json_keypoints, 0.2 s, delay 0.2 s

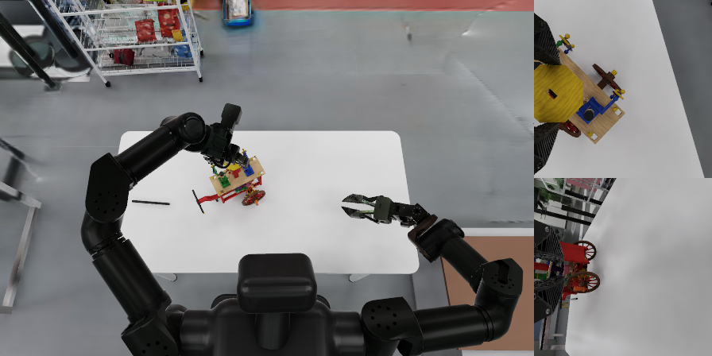R 412 -253 152, 29 82 -49, -96 25 -15, 17. L 514 131 281, 23 -7 -97, -29 -96 0, 61. Camera 29 1 1346, 37 1 -93, 1 -100 -1
{"right": {"points": [376.4, -351.6, 211.1, 429.5, -258.2, 154.6, 393.9, -248.8, 149.0]}, "left": {"points": [487.3, 139.7, 397.2, 502.4, 92.1, 280.8, 526.3, 169.9, 280.5]}}

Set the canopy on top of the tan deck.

{"right": {"points": [376.5, -351.7, 211.2, 429.6, -258.2, 154.8, 394.0, -248.8, 149.1]}, "left": {"points": [487.6, 139.4, 391.9, 508.9, 111.8, 275.3, 520.7, 150.1, 275.3]}}
